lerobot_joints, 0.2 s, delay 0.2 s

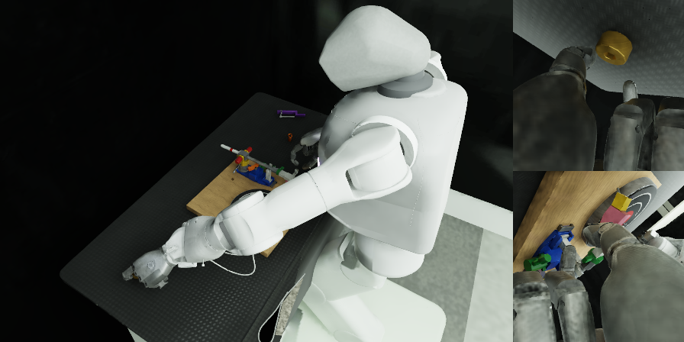R joints 68 -72 -25 121 -96 -32 -23, 285 -114 98, 4 62 -78, -98 16 8, 19, tips -41 -83 194, -38 -108 193, -21 -77 97, -3 -80 91, 17 -87 79. L joints 70 -44 -23 54 -32 -45 -29, 523 491 42, 50 -4 -86, 8 100 0, 46, tips -48 73 198, -46 127 197, -20 80 101, 0 82 92, 19 85 84. Camera -75 837 1086, 35 -61 -71, -86 -51 1
{"right_j1.pos": 67.6, "right_j2.pos": -71.7, "right_j3.pos": -25.5, "right_j4.pos": 120.6, "right_j5.pos": -95.8, "right_j6.pos": -31.9, "right_j7.pos": -23.0, "right_grip.pos": 20, "right_thumb_x.pos": -40.7, "right_thumb_y.pos": -82.8, "right_thumb_z.pos": 194.2, "right_index_x.pos": -37.6, "right_index_y.pos": -107.6, "right_index_z.pos": 193.4, "right_middle_x.pos": -21.4, "right_middle_y.pos": -76.6, "right_middle_z.pos": 97.0, "right_ring_x.pos": -3.0, "right_ring_y.pos": -80.1, "right_ring_z.pos": 91.2, "right_little_x.pos": 17.1, "right_little_y.pos": -86.7, "right_little_z.pos": 79.3, "left_j1.pos": 70.1, "left_j2.pos": -44.3, "left_j3.pos": -22.6, "left_j4.pos": 54.3, "left_j5.pos": -32.0, "left_j6.pos": -45.3, "left_j7.pos": -29.2, "left_grip.pos": 47, "left_thumb_x.pos": -47.5, "left_thumb_y.pos": 73.4, "left_thumb_z.pos": 197.8, "left_index_x.pos": -45.7, "left_index_y.pos": 127.4, "left_index_z.pos": 197.3, "left_middle_x.pos": -20.3, "left_middle_y.pos": 79.7, "left_middle_z.pos": 100.5, "left_ring_x.pos": 0.0, "left_ring_y.pos": 81.8, "left_ring_z.pos": 91.5, "left_little_x.pos": 18.9, "left_little_y.pos": 85.5, "left_little_z.pos": 83.9}

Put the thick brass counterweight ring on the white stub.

{"right_j1.pos": 67.6, "right_j2.pos": -71.7, "right_j3.pos": -25.5, "right_j4.pos": 120.6, "right_j5.pos": -95.8, "right_j6.pos": -31.9, "right_j7.pos": -23.0, "right_grip.pos": 21, "right_thumb_x.pos": -40.7, "right_thumb_y.pos": -83.0, "right_thumb_z.pos": 194.1, "right_index_x.pos": -37.6, "right_index_y.pos": -107.6, "right_index_z.pos": 193.4, "right_middle_x.pos": -21.4, "right_middle_y.pos": -76.7, "right_middle_z.pos": 97.0, "right_ring_x.pos": -2.9, "right_ring_y.pos": -80.1, "right_ring_z.pos": 91.3, "right_little_x.pos": 17.1, "right_little_y.pos": -86.7, "right_little_z.pos": 79.3, "left_j1.pos": 65.1, "left_j2.pos": -37.5, "left_j3.pos": -19.8, "left_j4.pos": 40.1, "left_j5.pos": -30.1, "left_j6.pos": -38.2, "left_j7.pos": -20.8, "left_grip.pos": 50, "left_thumb_x.pos": -47.4, "left_thumb_y.pos": 73.7, "left_thumb_z.pos": 197.7, "left_index_x.pos": -45.5, "left_index_y.pos": 127.0, "left_index_z.pos": 197.2, "left_middle_x.pos": -20.3, "left_middle_y.pos": 79.7, "left_middle_z.pos": 100.5, "left_ring_x.pos": 0.0, "left_ring_y.pos": 81.8, "left_ring_z.pos": 91.6, "left_little_x.pos": 18.9, "left_little_y.pos": 85.5, "left_little_z.pos": 83.8}
